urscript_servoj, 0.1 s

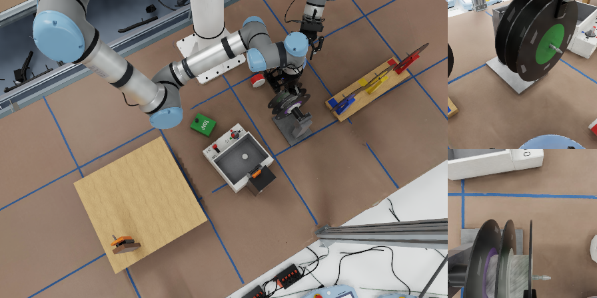R joints 27 -22 85 -108 105 161, 417 134 217, 3 7 -100, -100 -2 -3, 3. L joints -8 -71 -123 -154 -67 -38, 301 302 152, 51 -43 -74, -65 -76 0, 75. Camera 787 -377 1445, -22 13 -97, 50 86 0
servoj([0.4714, -0.3766, 1.4837, -1.8784, 1.8371, 2.8014]) # right
rq_move(245) # right
servoj([-0.1414, -1.2434, -2.1397, -2.6905, -1.1746, -0.6655]) # left
rq_move(35) # left

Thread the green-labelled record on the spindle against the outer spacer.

servoj([0.4739, -0.3773, 1.4797, -1.8713, 1.8383, 2.8003]) # right
rq_move(209) # right
rq_move(34) # left
